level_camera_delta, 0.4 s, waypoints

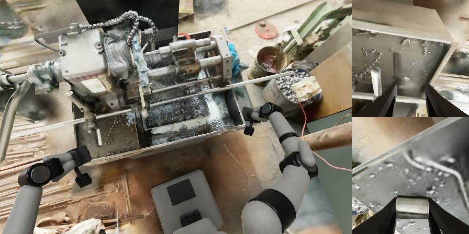R 400 998 288, 6 99 14, -97 2 26, 35. L -383 772 63, -11 96 26, -92 0 -40, 34. Camera 986, 0 96 28, 100 0 0

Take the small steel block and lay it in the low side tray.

R500502500500499501517 L499500499500500500501
